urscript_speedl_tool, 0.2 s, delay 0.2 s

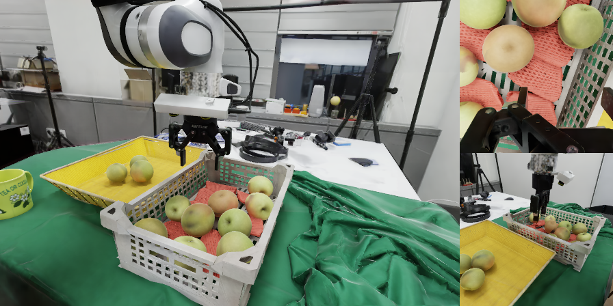R -61 218 499, -1 100 3, -99 -1 15, 80. Camera 357, 2 34 94, 100 -5 0

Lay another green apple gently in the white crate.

speedl(in_tool([-0.063, 0.094, -0.013, 0.00, 0.00, 0.00]), a=5)
rq_move(22)
